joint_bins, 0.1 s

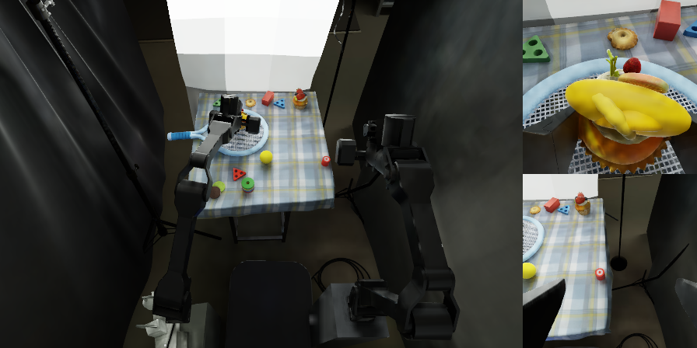R joints -1 70 74 -44 -1 1, 352 -254 284, 76 1 -65, -2 -100 -3, 86. L joints -13 151 127 -14 0 -1, 670 102 43, 76 -17 -62, -21 -98 1, 56. Camera -132 23 927, 53 0 -85, -1 -100 0

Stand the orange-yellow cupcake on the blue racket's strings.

128 128 128 128 128 128 255 128 128 128 129 128 128 136
